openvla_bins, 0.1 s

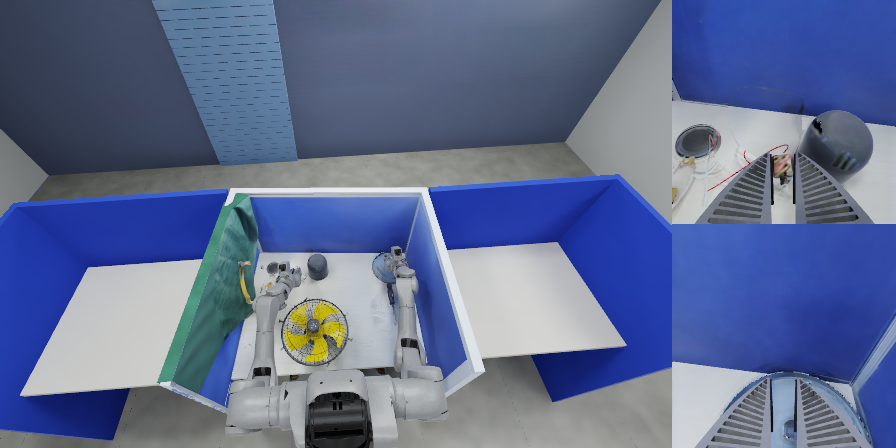R 281 166 1567, -6 -20 98, 99 -11 4, 24. L -199 231 1468, 9 -16 98, 98 -13 -11, 22. Camera 1421, -3 -63 -77

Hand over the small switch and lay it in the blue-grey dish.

111 129 116 136 120 112 69 142 122 119 137 143 140 39
